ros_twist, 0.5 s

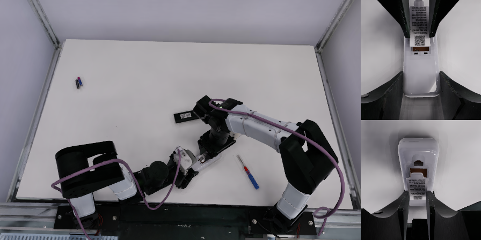R 208 -70 48, 2 2 -100, -80 -60 -2, 24. L 173 -23 19, 54 -78 -31, -82 -57 -1, 46. Camera -163 6 945, 49 1 -87, 2 -100 0

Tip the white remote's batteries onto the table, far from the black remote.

right_twist: {linear: {x: -0.001, y: 0.005, z: -0.017}, angular: {x: -0.01, y: 0.00, z: 0.01}}
right_gripper: {position: 0.012}
left_twist: {linear: {x: 0.000, y: 0.000, z: 0.000}, angular: {x: 0.00, y: 0.00, z: 0.00}}
left_gripper: {position: 0.031}
